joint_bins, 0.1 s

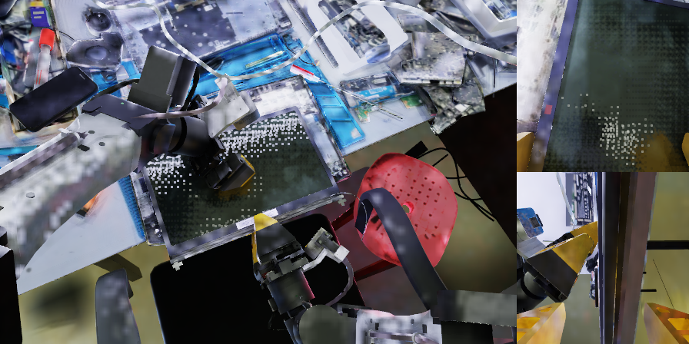R joints 72 146 63 79 59 92, 283 22 22, 97 23 -4, -3 -2 -100, 52. L joints -31 134 98 -24 33 29, 424 44 35, 10 -69 -72, -94 -29 15, 94. Camera 157 109 591, 35 -16 -92, -19 -98 10

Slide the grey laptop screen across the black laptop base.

128 128 128 128 128 128 140 132 131 136 121 130 134 255
